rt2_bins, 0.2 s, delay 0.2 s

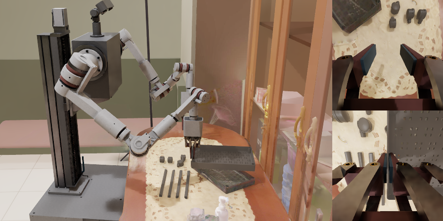R 478 -212 97, 0 7 -100, 100 0 0, 3. L 447 18 136, 0 -36 -93, -100 1 0, 45. Camera 510 -1778 889, -9 93 -34, 100 10 0

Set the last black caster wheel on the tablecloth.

0 128 126 118 129 127 128 255 128 129 127 127 128 129 106
